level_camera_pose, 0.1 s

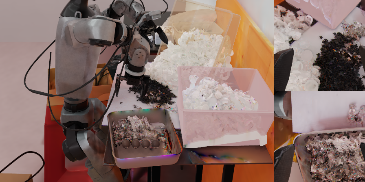R -26 595 1057, -20 97 15, 98 20 -1, 69. L 80 528 1333, 51 53 -68, -79 -2 -61, 70. Camera 698, 0 48 88, 100 0 0
R493649514480597515598520499069 L520632583551553432421498439070

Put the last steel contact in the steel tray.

R493648515480597516598521498071 L520632583551553432421498439071
